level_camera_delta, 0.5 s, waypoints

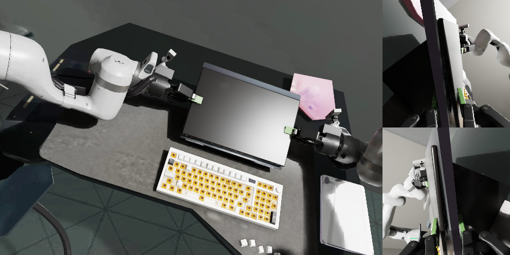R 521 751 551, -93 18 32, 30 87 39, 33. L 211 754 622, 97 17 -14, 9 -88 -46, 33. Camera 864, 21 81 55, 97 -25 0

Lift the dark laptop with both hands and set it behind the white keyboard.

R499503501499500499517 L501507500502499502517
